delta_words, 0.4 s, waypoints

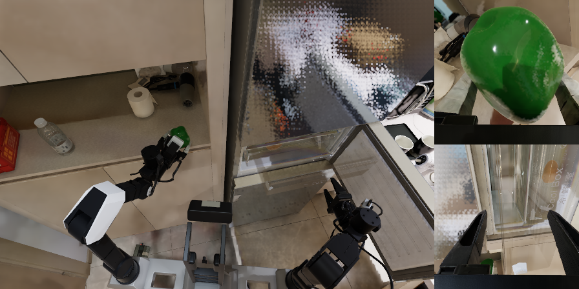R 408 782 350, -10 16 98, 2 99 -16, 70. L -146 711 522, 37 14 92, 79 47 -39, 80. Camera 1048, 0 82 57, 100 1 0

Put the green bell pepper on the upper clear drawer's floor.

R left 62 up 21 near 18 tipright 1 open 31 L right 56 up 8 near 34 tipaway 7 cw 8 tipleft 10 close 40
